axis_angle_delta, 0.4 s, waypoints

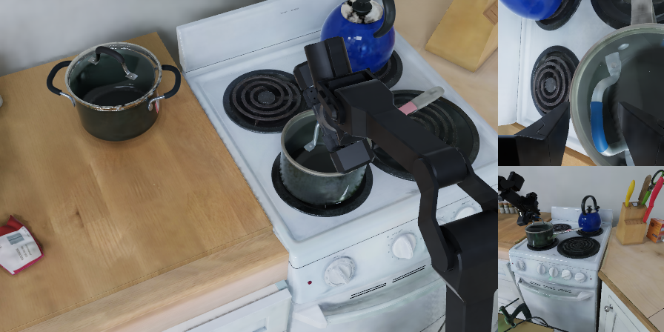R 515 -88 143, 60 -30 -75, -79 -8 -60, 36. Camera -108 353 918, 58 -27 -77, -43 -90 0

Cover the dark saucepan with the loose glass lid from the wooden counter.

position: -4.4 2.0 5.4; rotation: -0.32 0.93 0.17 0.1; gripper: 8.6
